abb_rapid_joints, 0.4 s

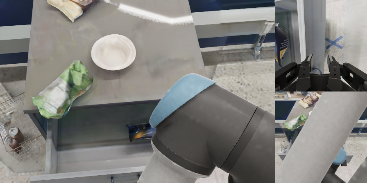R joints -222 -38 153 -222 -76 52, 380 -83 -109, 38 -2 -93, -92 4 -38, 32. Camera 118 16 929, 50 -7 -86, -13 -99 0
MoveAbsJ [-222.3,-38.3,153.0,-222.1,-75.9,52.2], vmax, fine, tool0;
g_MoveTo 31.7;

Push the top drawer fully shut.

MoveAbsJ [-220.8,-30.8,148.5,-225.3,-76.3,53.6], vmax, fine, tool0;
